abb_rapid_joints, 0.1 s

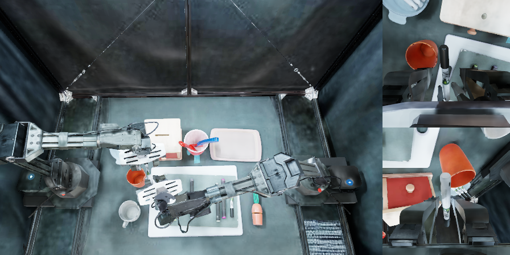R joints 15 39 -30 -44 65 -76, -16 141 147, 53 44 -73, -34 90 29, 13. L joints 7 -5 20 1 74 -97, 27 153 166, 1 0 -100, 23 -97 0, 42. Camera -239 -4 1061, 42 -1 -91, -1 -100 0
T_ROB_R: MoveAbsJ [14.8,39.1,-29.7,-44.0,65.0,-75.8], vmax, fine, tool0;
T_ROB_R: g_MoveTo 12.7;
T_ROB_L: MoveAbsJ [7.2,-4.7,20.3,1.1,73.8,-97.1], vmax, fine, tool0;
T_ROB_L: g_MoveTo 41.6;

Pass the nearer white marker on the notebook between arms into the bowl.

T_ROB_R: MoveAbsJ [14.8,39.0,-30.4,-44.2,65.3,-75.6], vmax, fine, tool0;
T_ROB_R: g_MoveTo 0.0;
T_ROB_L: MoveAbsJ [7.2,-4.7,20.3,1.0,73.7,-97.1], vmax, fine, tool0;
T_ROB_L: g_MoveTo 42.0;
